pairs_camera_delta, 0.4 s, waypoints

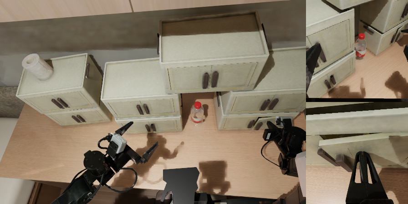R 508 94 921, 0 -53 85, 100 -3 -2, 0. L -35 107 694, 67 -62 40, 74 52 -43, 110. Camera 1059, -16 -47 -87

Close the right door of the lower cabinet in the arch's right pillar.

R: position x=+1 y=-8 z=+6 rotation rx=-0.2 ry=-0.4 rz=+0.5 | L: position x=+0 y=+0 z=+0 grip=+1
